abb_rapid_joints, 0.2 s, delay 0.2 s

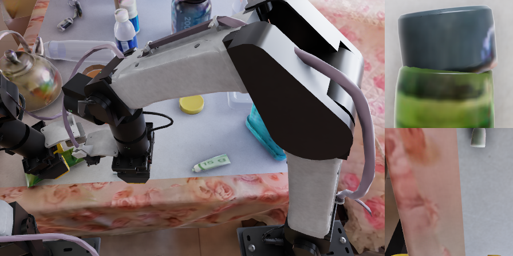R joints 59 111 74 -54 0 -26, 173 60 92, -1 -2 -100, 100 -8 0, 37. L joints 15 97 35 -26 19 81, 233 249 28, 12 -29 -95, -91 -41 1, 45. Camera -91 -1 608, 57 -9 -82, -8 -100 6
T_ROB_R: MoveAbsJ [59.1,111.2,73.9,-54.0,0.5,-25.8], vmax, fine, tool0;
T_ROB_R: g_MoveTo 36.6;
T_ROB_L: MoveAbsJ [15.4,96.8,34.7,-26.0,18.7,81.3], vmax, fine, tool0;
T_ROB_L: g_MoveTo 45.0;

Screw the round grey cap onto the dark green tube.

T_ROB_R: g_MoveTo 36.0;
T_ROB_L: MoveAbsJ [15.5,96.8,34.8,-26.2,18.0,81.7], vmax, fine, tool0;
T_ROB_L: g_MoveTo 69.8;
